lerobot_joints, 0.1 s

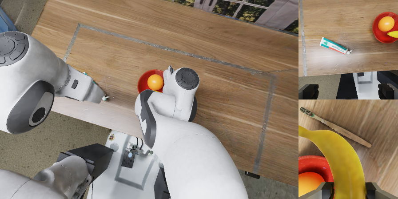R joints 38 18 -13 -137 19 153 117, 452 -43 100, -4 7 -100, -89 -45 0, 36. L joints -1 -38 0 -158 -1 119 46, 328 246 313, -3 -2 -100, -1 -100 2, 78. Camera 291 -10 865, 16 5 -99, 34 -94 0
{"right_j1.pos": 38.5, "right_j2.pos": 17.9, "right_j3.pos": -13.1, "right_j4.pos": -137.1, "right_j5.pos": 19.4, "right_j6.pos": 153.3, "right_j7.pos": 116.5, "right_grip.pos": 46, "left_j1.pos": -0.8, "left_j2.pos": -37.8, "left_j3.pos": 0.4, "left_j4.pos": -158.0, "left_j5.pos": -0.9, "left_j6.pos": 118.9, "left_j7.pos": 45.6, "left_grip.pos": 100}

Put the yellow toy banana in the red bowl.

{"right_j1.pos": 45.7, "right_j2.pos": 17.0, "right_j3.pos": -14.1, "right_j4.pos": -135.0, "right_j5.pos": 20.4, "right_j6.pos": 151.1, "right_j7.pos": 138.0, "right_grip.pos": 41, "left_j1.pos": -0.8, "left_j2.pos": -37.8, "left_j3.pos": 0.4, "left_j4.pos": -158.0, "left_j5.pos": -0.9, "left_j6.pos": 118.9, "left_j7.pos": 45.6, "left_grip.pos": 100}
